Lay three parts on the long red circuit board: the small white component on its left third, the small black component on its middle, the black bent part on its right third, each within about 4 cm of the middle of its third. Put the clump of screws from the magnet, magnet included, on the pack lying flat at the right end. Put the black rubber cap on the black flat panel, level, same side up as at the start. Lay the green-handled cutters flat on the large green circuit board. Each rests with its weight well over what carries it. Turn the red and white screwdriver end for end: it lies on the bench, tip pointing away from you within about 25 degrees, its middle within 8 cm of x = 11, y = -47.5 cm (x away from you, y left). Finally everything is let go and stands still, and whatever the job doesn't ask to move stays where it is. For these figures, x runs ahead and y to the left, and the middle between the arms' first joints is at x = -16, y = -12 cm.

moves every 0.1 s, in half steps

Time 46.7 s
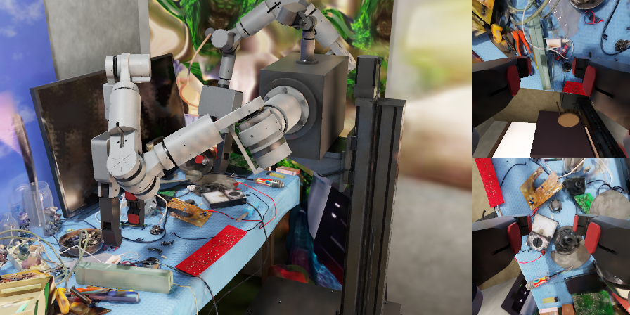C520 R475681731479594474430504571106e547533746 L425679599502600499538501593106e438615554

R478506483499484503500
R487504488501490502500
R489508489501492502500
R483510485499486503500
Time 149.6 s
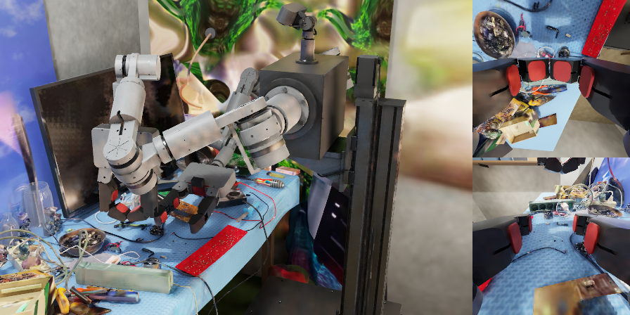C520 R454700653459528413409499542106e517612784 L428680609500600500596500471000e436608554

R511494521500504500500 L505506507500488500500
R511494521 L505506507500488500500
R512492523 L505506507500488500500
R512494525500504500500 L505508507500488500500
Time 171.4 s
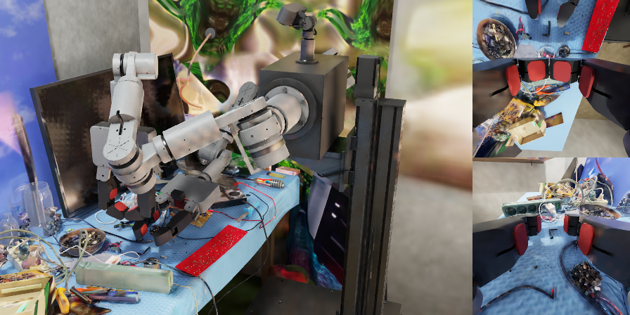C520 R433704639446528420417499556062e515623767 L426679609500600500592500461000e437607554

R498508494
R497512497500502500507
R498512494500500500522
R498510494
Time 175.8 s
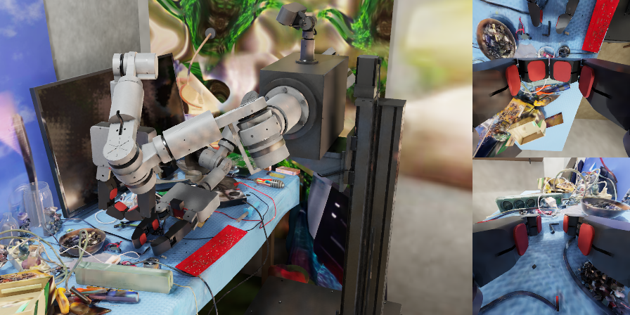C520 R432711637445527421418500557059e518631763 L426679609500600500592500461000e437607554

hold
R500498500500500500506
R501502502500500500513
hold
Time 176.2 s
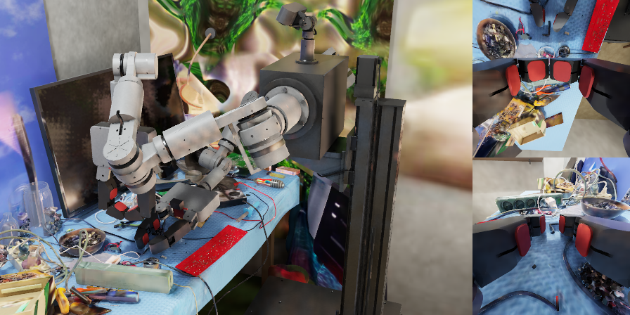C520 R432711637446527421418500557055e518631763 L426679609500600500592500461000e437607554

R500500500500500500512
hold
hold
R500502500500500500517
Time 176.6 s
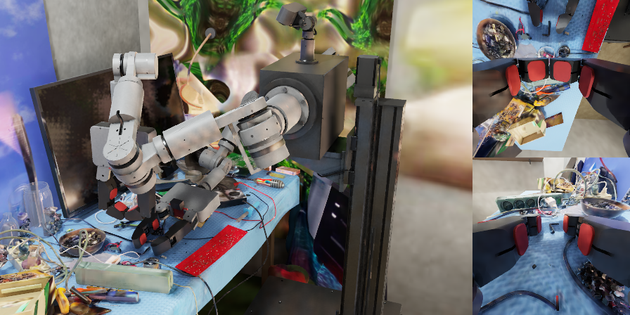C520 R432711637445527421418500557054e518631764 L426679609500600500592500461000e437607554

hold
R500498500500500500514
hold
hold
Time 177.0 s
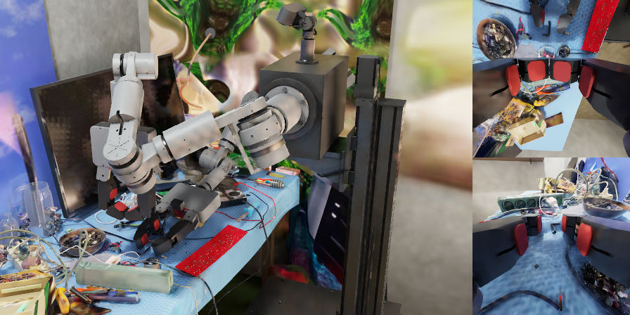C520 R433711636446527420417500556060e518631763 L426679609500600500592500461000e437607554

R498502501500500500507
hold
R500500500500500500515
hold
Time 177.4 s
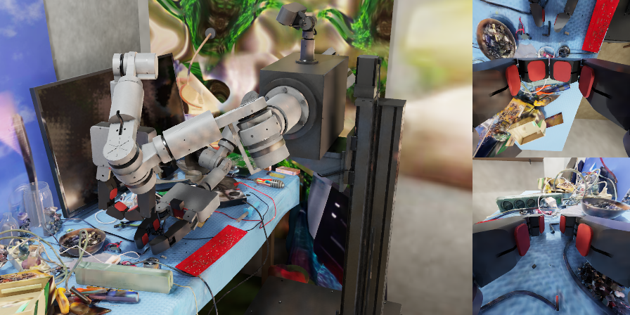C520 R432711637446527421418500557056e518631763 L426679609500600500592500461000e437607554

R500500500500500500510
hold
hold
R498500501500500500515
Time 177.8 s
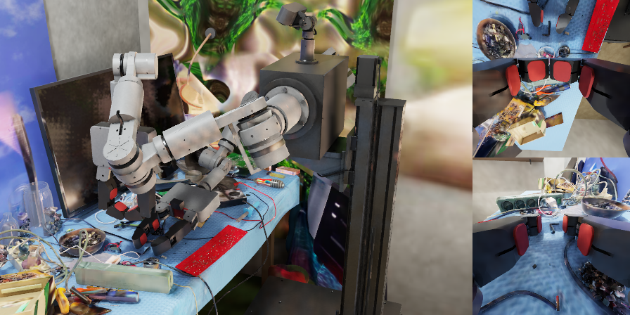C520 R432711637446527421417500556052e518631763 L426679609500600500592500461000e437607554

hold
R500500500500500500513
R500502500
R500504500500500500511
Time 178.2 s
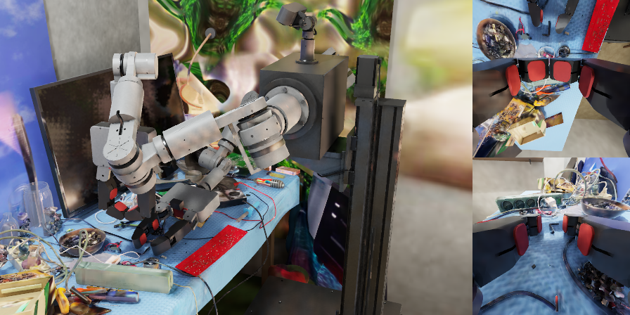C520 R432711637446527421417500557063e518631763 L426679609500600500592500461000e437607554

R500504500
hold
R500502500500500500505
hold
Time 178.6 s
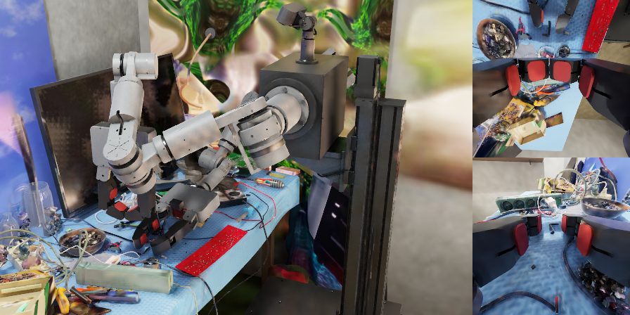C520 R432711637446526420418500557058e518631763 L426679609500600500592500461000e437607554

hold
hold
hold
hold
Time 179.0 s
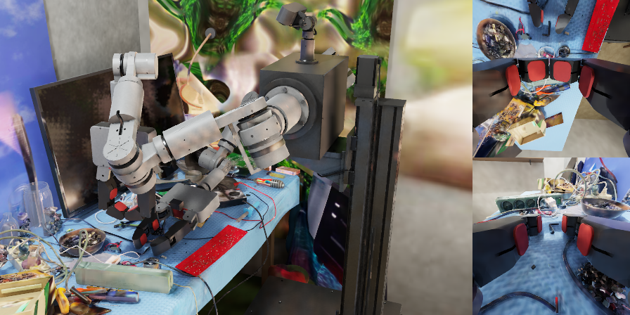C520 R432711636446526420418500557059e518631763 L426679609500600500592500461000e437607554

R501502502500500500505
hold
hold
R500500500500500500505
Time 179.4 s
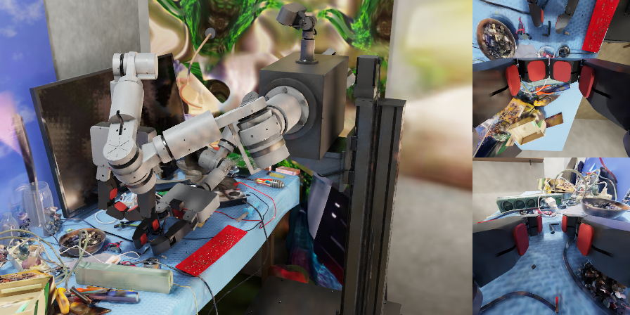C520 R432711636446526420417500556059e518631763 L426679609500600500592500461000e437607554

hold
R500500500500500500506
hold
hold
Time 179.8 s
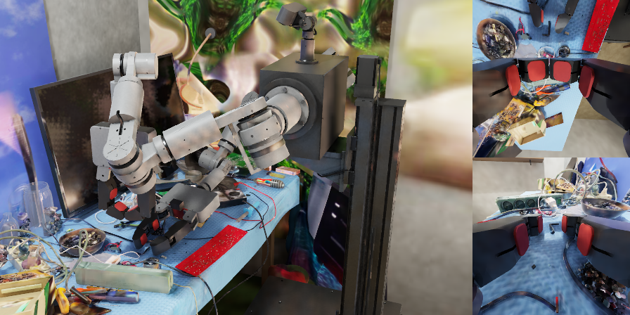C520 R432711636446526420417500556057e518631763 L426679609500600500592500461000e437607554

R500502500500500500460
R498502501500500500460
R498504501503500501493
R500504500500500500490
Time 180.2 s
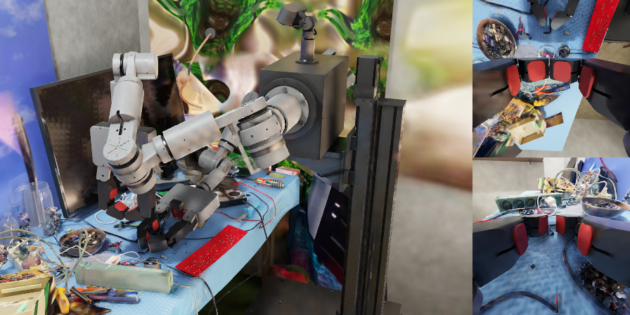C520 R432711636445527420418500557006e518631762 L426679609500600500592500461000e437607554

R501506502
R501506502
R500504500
R500504500
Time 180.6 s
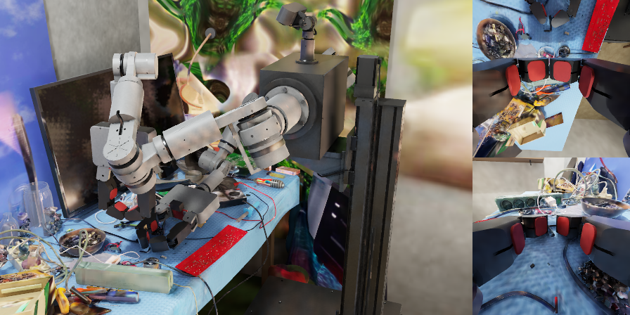C520 R432712636446526420417500556003e518632762 L426679609500600500592500461000e437607554

hold
hold
R500500500
R500498500
R500494500
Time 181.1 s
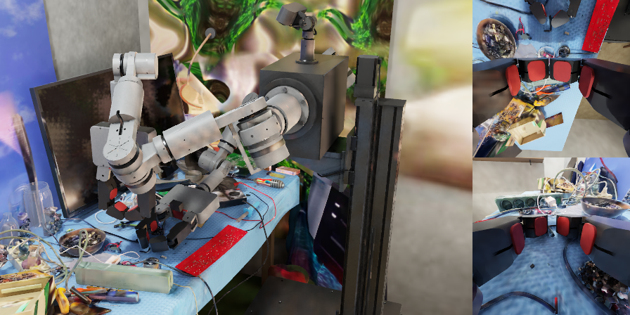C520 R431712636446526420417500556003e518632762 L426679609500600500592500461000e437607554

R501490502e500498517
R501480502e499494524
R501474502
R500478500
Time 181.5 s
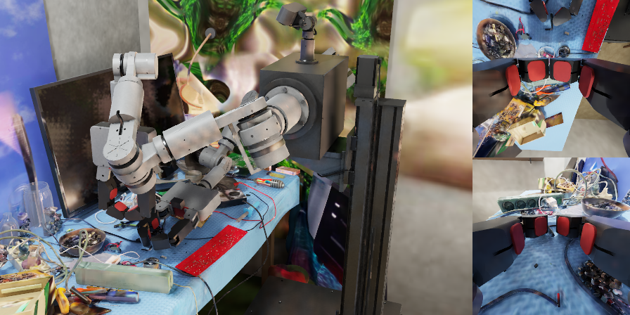C520 R433709637446527420417500556003e518630766 L426679609500600500592500461000e437607554

R496480502
R498472501
R500476500
R498490501
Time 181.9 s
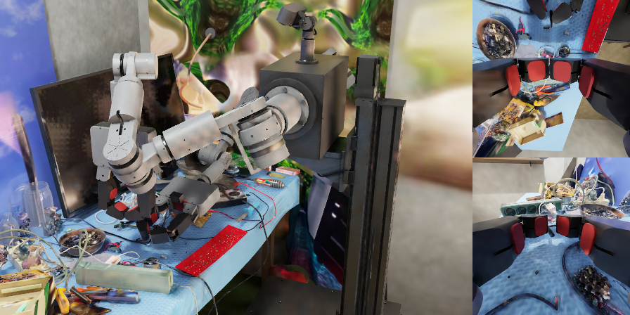C520 R432705637446527420417500556003e517628768 L426679609500600500592500461000e437607554

hold
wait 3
R512496502
R522494506502496499498
R525494509
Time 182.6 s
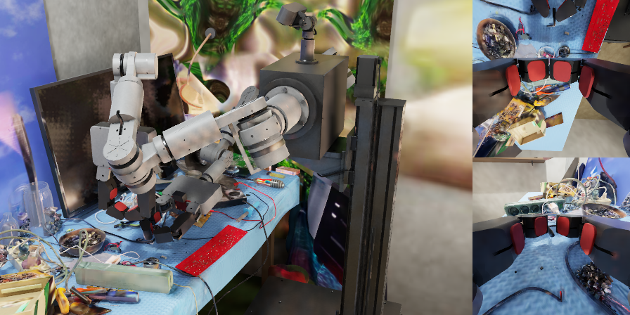C520 R435704638447528420417500555003e517627771 L426679609500600500592500461000e437607554

R524492512501496502498
R525492509500496500498
R527494508500496500498
R523494510500496500498
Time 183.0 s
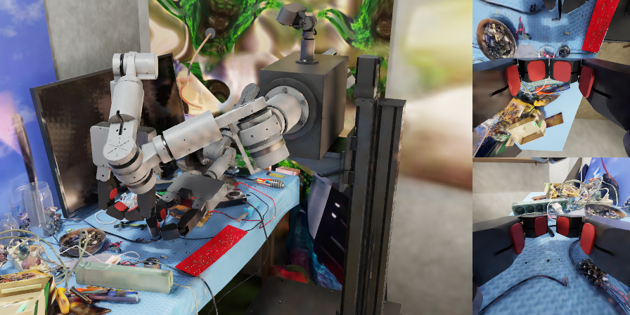C520 R440703639449528419415500553003e518626775 L426679609500600500592500461000e437607554

R523494510500496500498
R525494509500496500498
R527494508500494500498
R525494509
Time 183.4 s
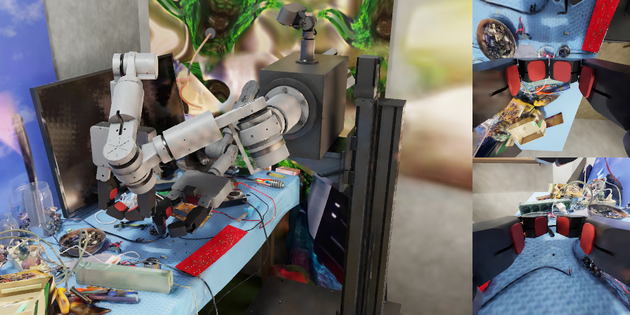C520 R446702641452528417413500550003e518624779 L426679609500600500592500461000e437607554

R525492509500496500498
R525494509500496500498e498482512
R525492509500496500498
R523492510500496500498
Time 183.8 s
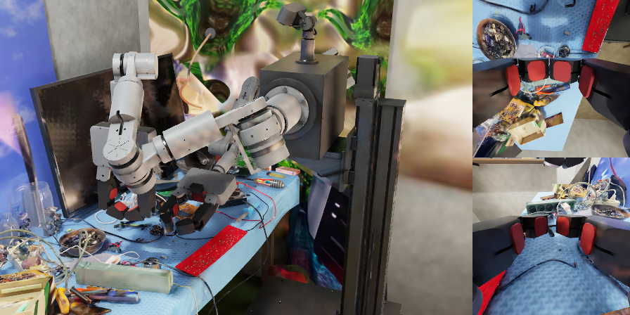C520 R452701643455528415412500547003e518621782 L426679609500600500592500461000e437607554

R523492510501496502498
R525494509501494502498
R525496509
R525496509500496500498
